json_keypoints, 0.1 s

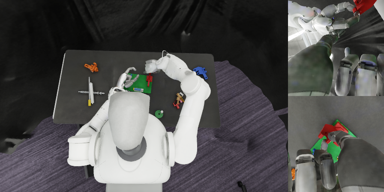R 534 -114 78, 26 -1 -96, -14 -99 -3, 10, tips -34 -89 192, -33 -105 191, -17 -77 100, 3 -78 93, 23 -84 83. L 503 -15 129, 40 -91 -4, 91 41 -4, 34, tips -46 73 199, -44 116 199, -20 75 101, 1 77 96, 18 80 85. Camera -9 -42 1240, 30 -2 -95, -2 -100 1
{"right": {"points": [501.8, -113.0, 193.7, 535.7, -99.5, 78.4, 531.5, -128.9, 77.5], "thumb": [-34.3, -89.3, 191.7], "index": [-33.3, -105.2, 191.2], "middle": [-17.2, -77.3, 99.8], "ring": [2.7, -78.4, 93.2], "little": [22.6, -83.7, 83.4]}, "left": {"points": [454.0, 94.5, 134.1, 527.2, -4.1, 127.9, 477.9, -26.0, 129.9], "thumb": [-45.9, 73.4, 198.6], "index": [-43.8, 115.9, 198.5], "middle": [-19.7, 74.9, 100.6], "ring": [0.8, 77.0, 95.7], "little": [18.0, 80.4, 85.3]}}

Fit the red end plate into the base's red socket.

{"right": {"points": [500.7, -112.4, 192.7, 533.2, -101.2, 77.3, 532.0, -121.1, 76.7], "thumb": [-34.4, -89.1, 191.9], "index": [-33.2, -105.1, 191.1]}, "left": {"points": [454.1, 94.6, 134.3, 528.4, -3.6, 127.9, 477.0, -26.5, 130.1], "thumb": [-45.7, 73.8, 198.4], "index": [-43.6, 115.2, 198.3]}}
